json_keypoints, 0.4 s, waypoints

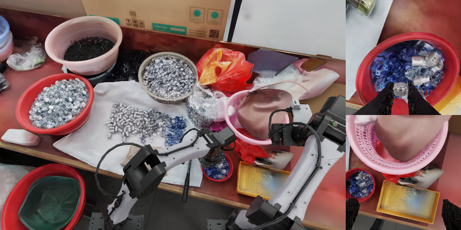R 261 -357 323, 45 0 -89, 2 -100 1, 94. L 254 -151 75, 8 -20 -98, 41 -88 22, 18. Camera -83 5 947, 55 2 -84, 5 -100 0
{"right": {"points": [207.0, -356.9, 429.7, 260.3, -300.2, 322.1, 262.1, -414.1, 323.2]}, "left": {"points": [243.7, -126.9, 191.5, 261.7, -168.3, 78.7, 245.8, -134.6, 70.3]}}

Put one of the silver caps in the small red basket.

{"right": {"points": [206.9, -356.9, 429.7, 260.3, -300.1, 322.1, 262.1, -414.1, 323.2]}, "left": {"points": [245.6, -129.9, 165.8, 257.3, -160.6, 49.6, 245.5, -135.6, 45.2]}}
